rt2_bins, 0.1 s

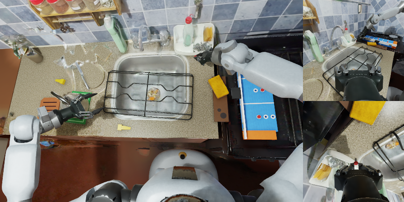R 636 -72 463, 44 43 -79, -70 71 0, 15. L 363 370 605, 51 -72 -47, -82 -57 0, 76. Camera 148 7 1363, 26 16 -95, 3 -99 -16

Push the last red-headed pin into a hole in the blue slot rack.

0 128 128 128 128 128 128 255 128 128 128 128 128 128 62
